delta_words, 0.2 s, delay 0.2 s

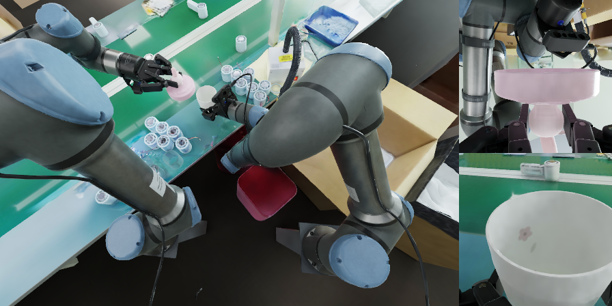R -145 672 493, -71 43 56, 62 0 78, 82. L -200 447 421, 96 16 -25, 25 0 97, 34. Camera 751, -7 93 35, 100 7 0

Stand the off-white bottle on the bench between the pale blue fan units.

R right 7 down 1 near 8 tipaway 0 close 40 L right 0 tipaway 0 close 34
